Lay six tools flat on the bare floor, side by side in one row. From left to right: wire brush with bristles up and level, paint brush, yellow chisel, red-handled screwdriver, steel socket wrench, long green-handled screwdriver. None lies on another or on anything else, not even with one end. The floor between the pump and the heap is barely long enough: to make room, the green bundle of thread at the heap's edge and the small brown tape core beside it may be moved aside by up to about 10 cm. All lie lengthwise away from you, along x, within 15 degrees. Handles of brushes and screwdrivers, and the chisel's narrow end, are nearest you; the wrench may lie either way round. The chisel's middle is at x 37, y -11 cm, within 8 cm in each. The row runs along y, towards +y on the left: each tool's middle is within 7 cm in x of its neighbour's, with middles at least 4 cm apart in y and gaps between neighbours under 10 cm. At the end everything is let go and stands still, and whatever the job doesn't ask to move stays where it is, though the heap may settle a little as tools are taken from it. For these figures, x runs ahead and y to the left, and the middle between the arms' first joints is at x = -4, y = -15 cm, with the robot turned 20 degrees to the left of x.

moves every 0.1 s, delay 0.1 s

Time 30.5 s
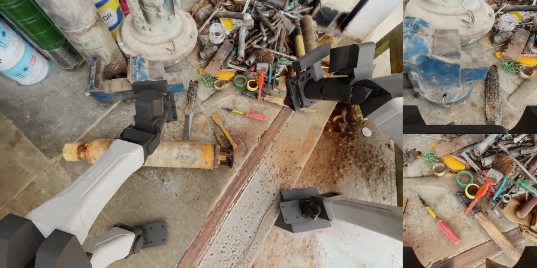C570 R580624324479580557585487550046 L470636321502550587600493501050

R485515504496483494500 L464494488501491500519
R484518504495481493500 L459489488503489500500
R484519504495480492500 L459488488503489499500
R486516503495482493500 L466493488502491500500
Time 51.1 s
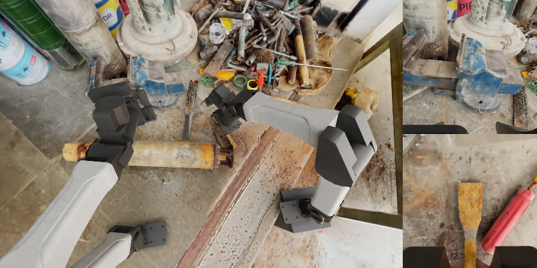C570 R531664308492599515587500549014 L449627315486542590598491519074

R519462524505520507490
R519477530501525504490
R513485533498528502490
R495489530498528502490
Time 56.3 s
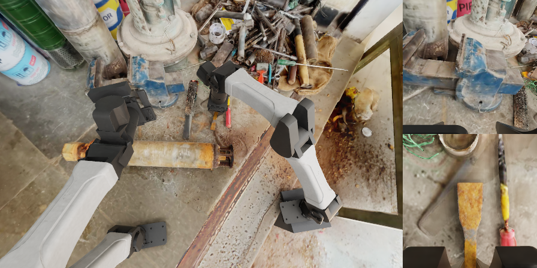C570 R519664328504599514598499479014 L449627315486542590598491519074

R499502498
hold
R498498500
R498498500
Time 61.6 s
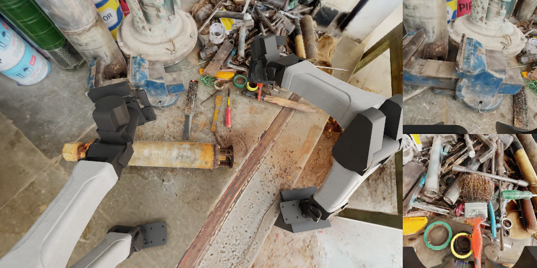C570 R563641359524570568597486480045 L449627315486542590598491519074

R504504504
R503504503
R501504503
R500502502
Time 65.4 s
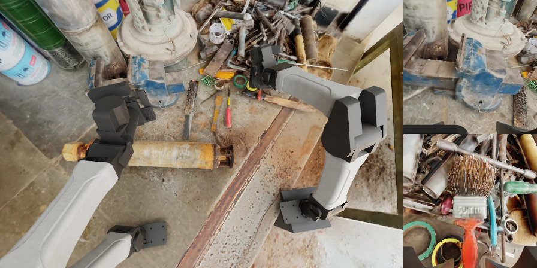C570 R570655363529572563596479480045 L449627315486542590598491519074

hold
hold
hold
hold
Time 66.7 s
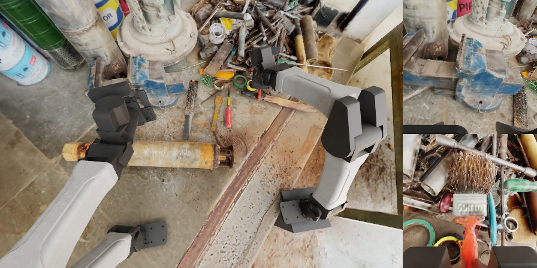C570 R570656362529573562596479480012 L449627315486542590598491519074

R500498501501500500489
R500498501501500500489
R498489499503500501490
R496479497504499501490
R492466493507498503490
R488454490508498504490
R479447486508498506490
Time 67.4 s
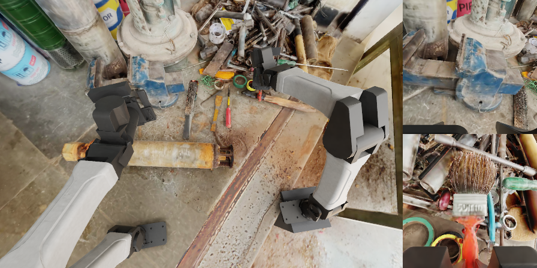C570 R571654360529573562596478480012 L449627315486542590598491519074

R466445485508498508490
R468456486506499507490
R465468483502500507490
R465474482500502507490
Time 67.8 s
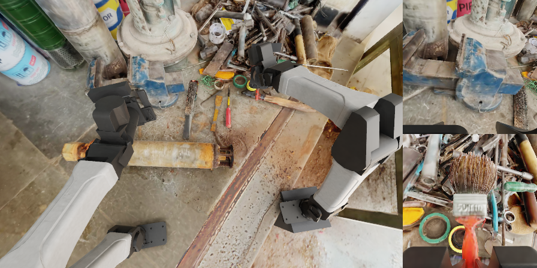C570 R562646356524572565597484482012 L449627315486542590598491519074

R462476479499503508490
R470479484500503506490
R468486482499503506490
R468494480497503506490
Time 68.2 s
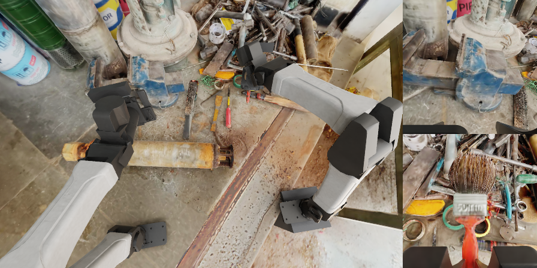C570 R552642350520575564598489482012 L449627315486542590598491519074

R463497478496503507490
R470499484497503505490
R467502482496502505490
R466503480496503506490
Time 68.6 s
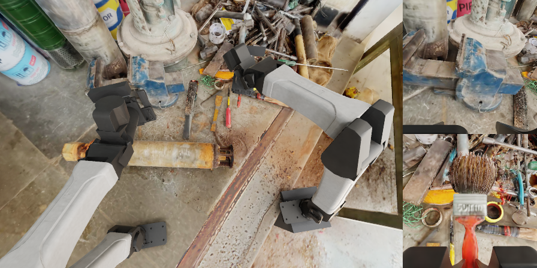C570 R542642344517578560598493481012 L449627315486542590598491519074

R461503478495503507490
R467501482496502506490
R465502481496502507490
R464504480495502508490
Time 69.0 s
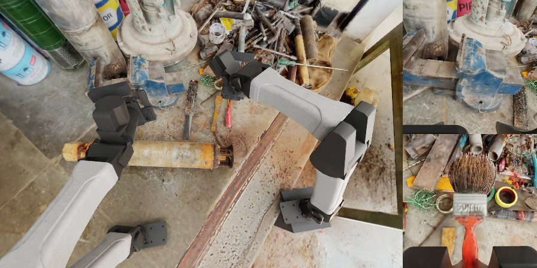C570 R532644338515581557598496479012 L449627315486542590598491519074

R459505477494502508490
R466504482495502507490
R465507479495501507490
R465510478495502508490
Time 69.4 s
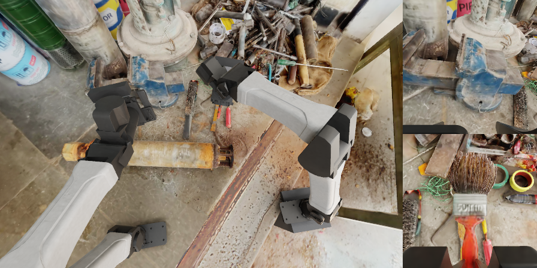C570 R523646333512584553597500478012 L449627315486542590598491519074

R461513478494502508490
R468509483495501507490
R467512483496500506490
R469513482496499505490
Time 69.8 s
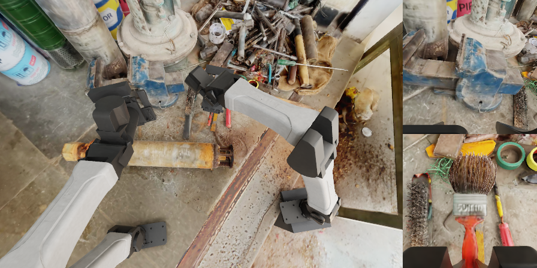C570 R514651327509587548597503476012 L449627315486542590598491519074

R473510487497499504490
R475513488497498503490
R479513489497497501490
R482511492498498501490
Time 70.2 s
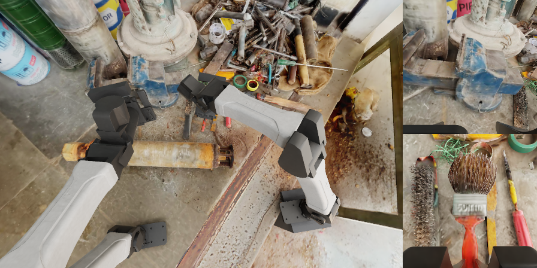C570 R508657323508589545597503477012 L449627315486542590598491519074

R485511494498498501490
R488510495
R490508497499499501490
R490505498
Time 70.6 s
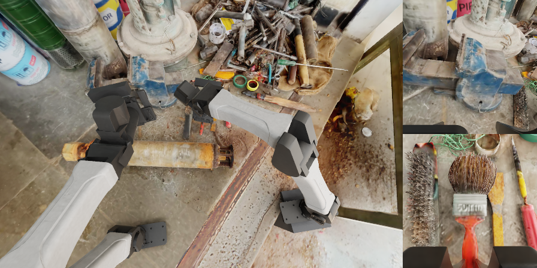C570 R506661322509590543598500478012 L449627315486542590598491519074

R490506499499499501490
R489506499
R489505499
R491505498499499501490
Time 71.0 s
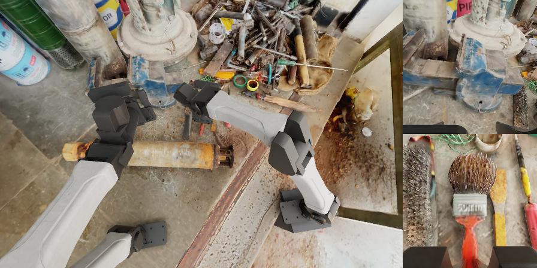C570 R506664322511590542598499478012 L449627315486542590598491519074

R490503498
R490502498
R491499498
R491497498
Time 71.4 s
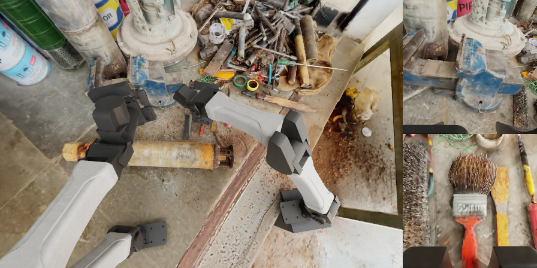C570 R506666322511590541598498478012 L449627315486542590598491519074

R491497498
R491497498
R492497497
R495498498
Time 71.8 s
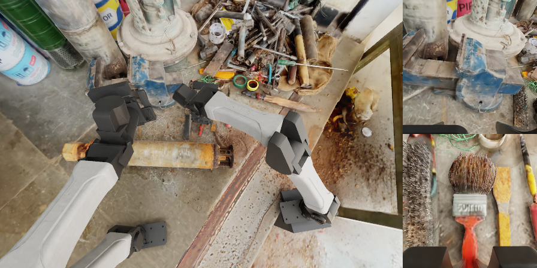C570 R505666322510590542598499479012 L449627315486542590598491519074

R498500499
hold
hold
hold
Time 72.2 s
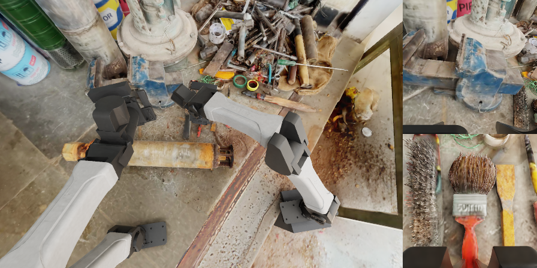C570 R503665321509591541598500480012 L449627315486542590598491519074

R500500501500498500490
R499499501501496500490
R499499501501496500490
R499499501501497500490
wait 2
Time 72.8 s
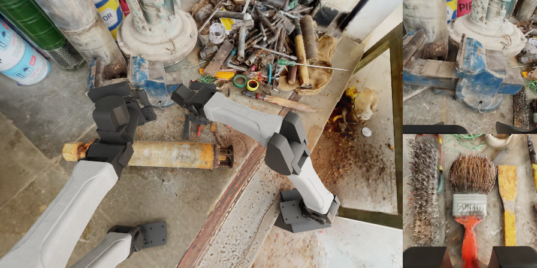C570 R503665321508591542598500481012 L449627315486542590598491519074

hold
hold
hold
R501498500
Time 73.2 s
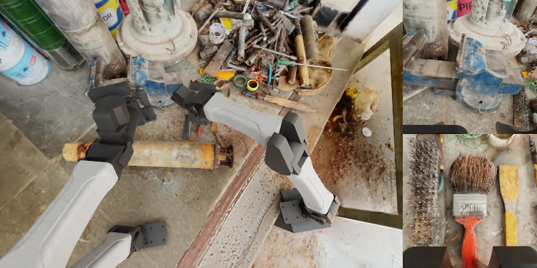C570 R503666321508591542598499482012 L449627315486542590598491519074

R500497500
R500496500
R500496500
R500496500500500501514
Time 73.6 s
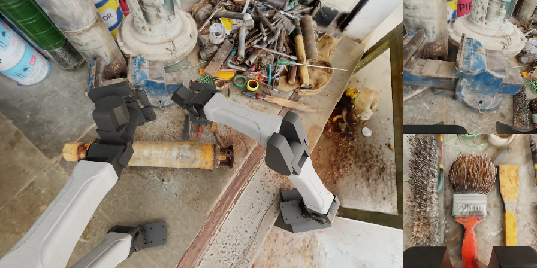C570 R503666321508591542598499483012 L449627315486542590598491519074

R500496500500500500513
R500497500500500500512
R499497500
R500497500
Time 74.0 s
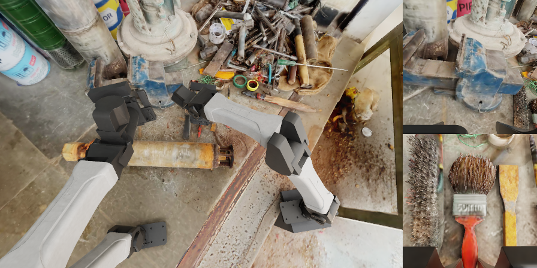C570 R504666321508591542599499483022 L449627315486542590598491519074

R499497501
R499497500
R499486499501500502500
R499476499503500504500
R501461500504501507520
R505450501506502509520
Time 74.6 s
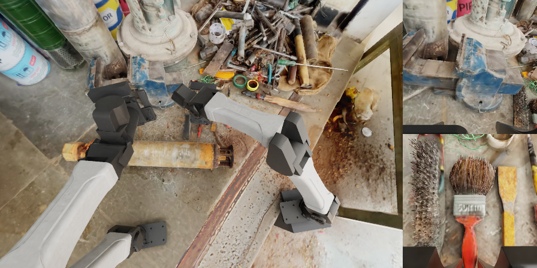C570 R504663321507590543599500483028 L449627315486542590598491519074

R517460509505507511509
R527476515503511511500
R531493520501513509500
R535502526500516509500
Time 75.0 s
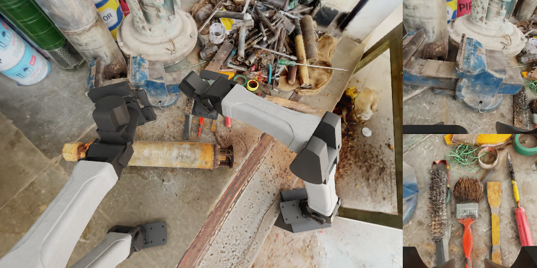C570 R508648322500588547597512479042 L449627315486542590598491519074

R534503525499516509500
R531499522500515510500
R530493523501515512500
R531491524502516513500
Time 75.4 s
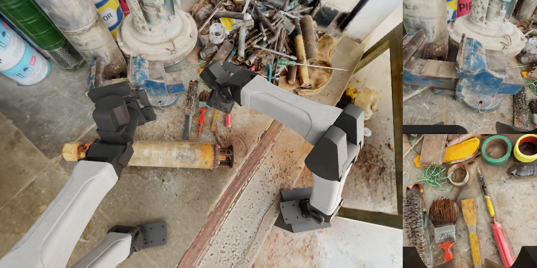C570 R521649330502589546591517463042 L449627315486542590598491519074

R530493523502515512500
R531494524502516512500
R531496524501516512500
R530497522501515511500
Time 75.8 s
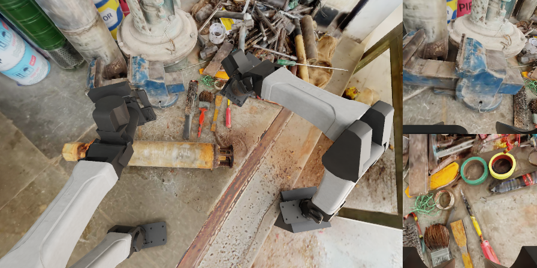C570 R532646337500588548581528449042 L449627315486542590598491519074

R532496523501515511500
R533496522501515511500
R532496521501515511500
R533496522500515511500
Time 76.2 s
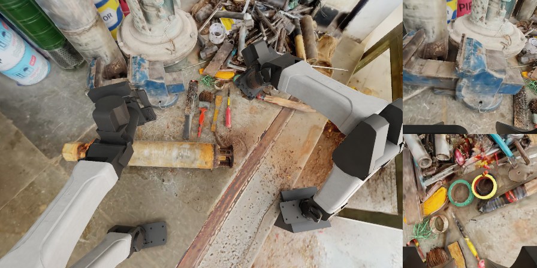C570 R543644344499588548569535437042 L449627315486542590598491519074

R534496522500516512500
R532496521500515511500
R533494523501515512500
R532492524502515512500
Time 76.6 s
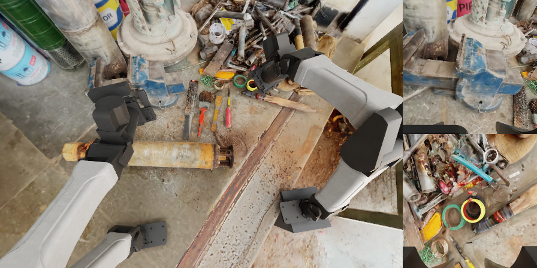C570 R555642351499588548554541426042 L449627315486542590598491519074

R531490525502515512500
R532488527503516511500
R532488529503516511500
R531494526501515511500
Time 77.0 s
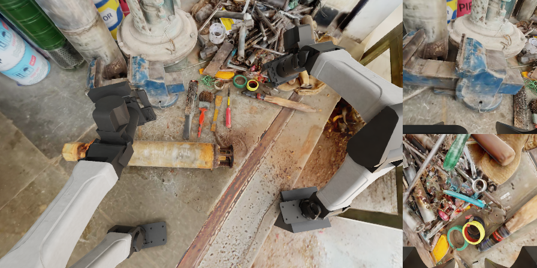C570 R566638358498586550537547420042 L449627315486542590598491519074

R533501525499515511500
R534508524497516511500
R533514522495515511500
R534516520494515511500
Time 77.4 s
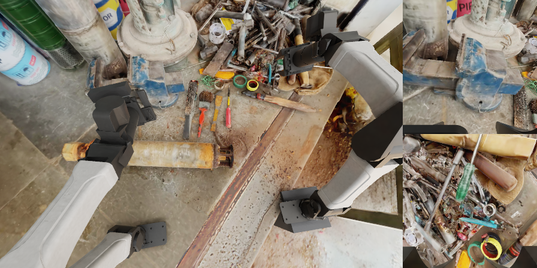C570 R577632367498583556519555419042 L449627315486542590598491519074

R534515521494515511500
R531514519495514511500
R529516518495513509500
R525520514494511508500
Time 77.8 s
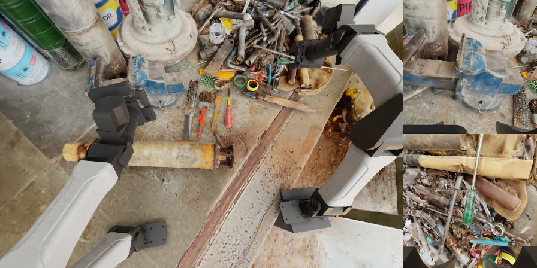C570 R588630374498583556501556417042 L449627315486542590598491519074

R518522511494508506500
R515525509494506505500
R513526507494505504500
R513525508495504503500
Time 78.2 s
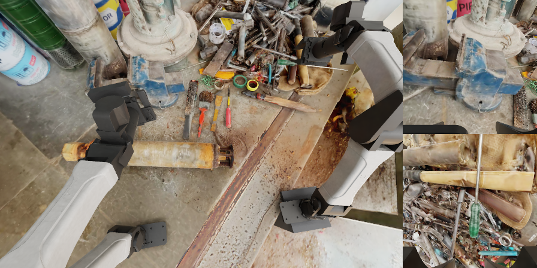C570 R594630378498583556492556417042 L449627315486542590598491519074

R511524507495504502500
R511523506495504502500
R510523506496503502500
R510524506496503502500
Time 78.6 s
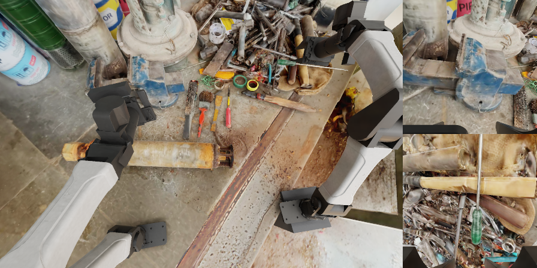C570 R597631380499583556489556418042 L449627315486542590598491519074

R511525506496503501500
R511524507496503501500
R508523506496502501500
R506521505496502501500
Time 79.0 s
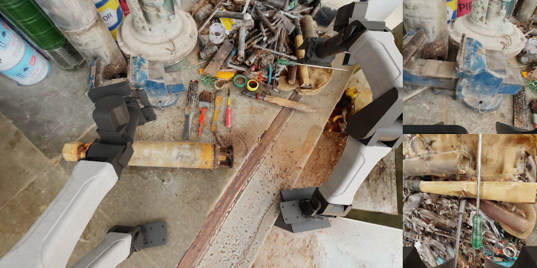C570 R599632381499583556488555418042 L449627315486542590598491519074

R504520503496502501500
R504521502496502501500
R503522502496502501500
R503522502496502501500
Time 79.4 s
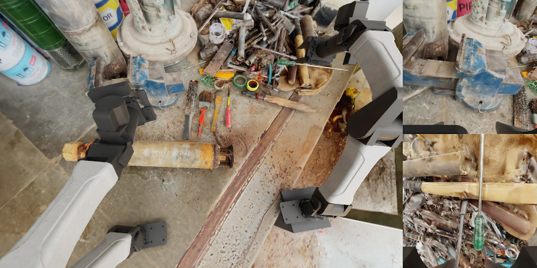C570 R600632381500583556488556418042 L449627315486542590598491519074

R503520502496501501500
R503515501497501501500
R503506501
R501497501
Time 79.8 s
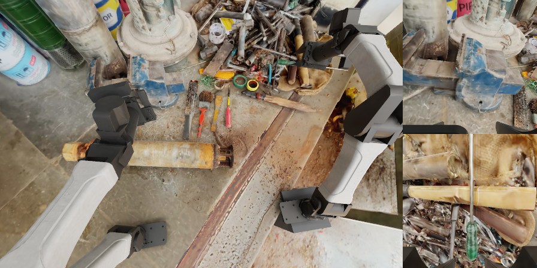C570 R600638381499585552486552415042 L449627315486542590598491519074

R499494501
R498494501
R498495500
R498496499
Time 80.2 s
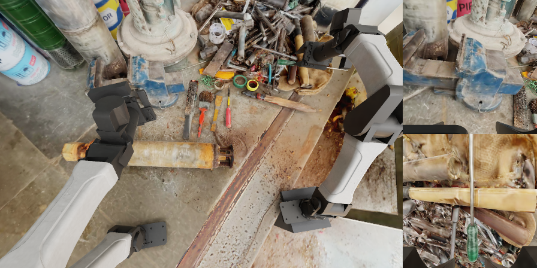C570 R601638382500585553486552416042 L449627315486542590598491519074

R498497499
R498497499
R499497499
R499498499
R499497500
R499497500
R501504501500498501500
R502511502499496502500
R502516504499496502500
R505521506499496502500
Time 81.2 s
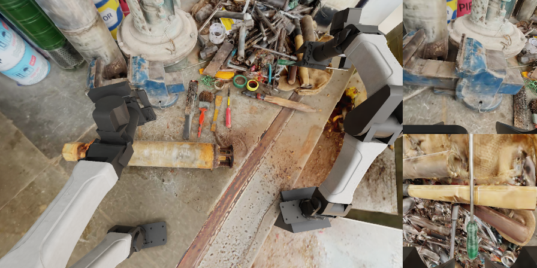C570 R600637382497585553486552416042 L449627315486542590598491519074

R506526509498498501500
R505529511
R504524510
R503521509
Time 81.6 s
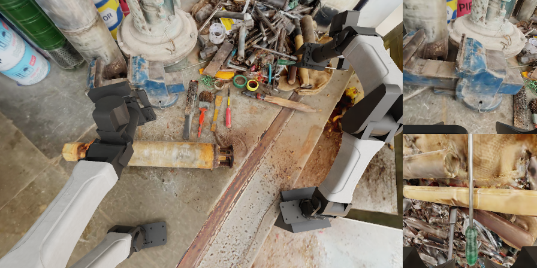C570 R601641383495586551486550415042 L449627315486542590598491519074

R504517509
R504517510
R504517509
R504519509
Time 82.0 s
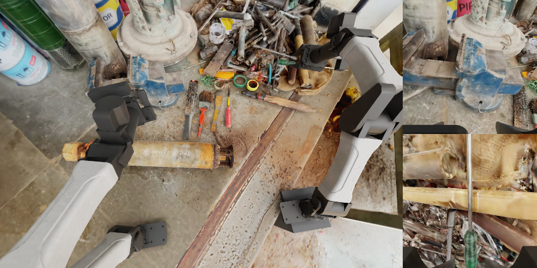C570 R601643384495586551486550415042 L449627315486542590598491519074

R504519509
R504520509
R504518508
R504516506
